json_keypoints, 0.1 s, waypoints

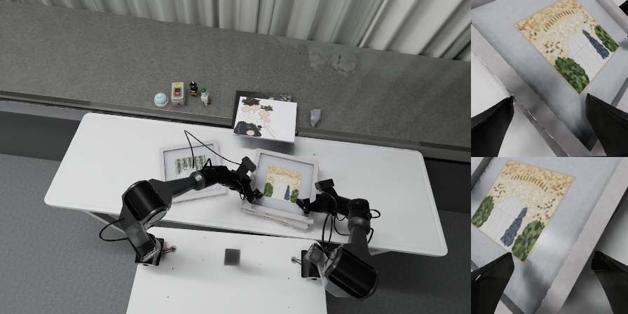R 210 -269 92, 45 42 -79, 36 -89 -27, 85. L 242 -58 90, 18 -59 -78, -77 -58 26, 85. Camera -110 6 1001, 46 1 -89, 7 -100 2
{"right": {"points": [156.1, -319.9, 187.1, 190.6, -222.4, 106.7, 228.6, -316.4, 78.0]}, "left": {"points": [220.3, 13.4, 183.7, 201.1, -88.4, 103.4, 282.6, -27.6, 75.9]}}

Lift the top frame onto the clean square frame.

{"right": {"points": [154.7, -312.8, 183.7, 188.6, -215.4, 102.7, 228.0, -309.2, 75.0]}, "left": {"points": [215.9, 9.8, 174.5, 197.1, -90.9, 92.8, 278.4, -29.6, 66.4]}}
